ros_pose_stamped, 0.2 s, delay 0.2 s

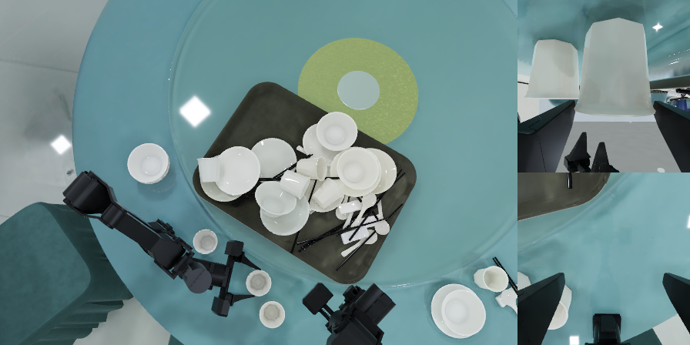R 189 -230 139, 8 0 -100, 0 -100 0, 82. L 103 -35 48, 49 -76 -41, 84 54 0, 60. Camera 131 -35 1147, 17 18 -97, 71 -70 -1
right_pose: {position: {x: 0.1893, y: -0.2301, z: 0.1389}, orientation: {x: -0.999, y: -0.002, z: -0.039, w: 0.001}}
right_gripper: {position: 0.0823}
left_pose: {position: {x: 0.1031, y: -0.0354, z: 0.0478}, orientation: {x: 0.401, y: 0.739, z: -0.260, w: 0.475}}
left_gripper: {position: 0.0600}

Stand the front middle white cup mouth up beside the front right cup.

right_pose: {position: {x: 0.1893, y: -0.2299, z: 0.1388}, orientation: {x: -0.999, y: -0.002, z: -0.038, w: 0.002}}
right_gripper: {position: 0.0819}
left_pose: {position: {x: 0.1033, y: -0.0357, z: 0.0431}, orientation: {x: 0.400, y: 0.739, z: -0.259, w: 0.475}}
left_gripper: {position: 0.0817}
